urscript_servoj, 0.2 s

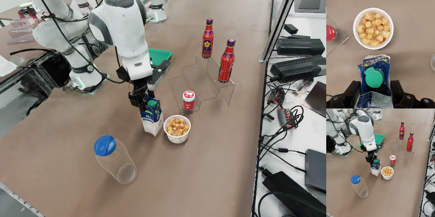R joints -18 11 0 -117 0 129 -15, 552 -180 179, 0 0 -100, -4 -100 0, 52. Camera 841 -538 648, -35 56 -75, 91 41 -11
servoj([-0.3200, 0.1971, 0.0030, -2.0505, -0.0042, 2.2475, -0.2582])
rq_move(50)

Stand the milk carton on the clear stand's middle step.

servoj([-0.3197, 0.1834, 0.0030, -2.0398, -0.0039, 2.2220, -0.2586])
rq_move(51)
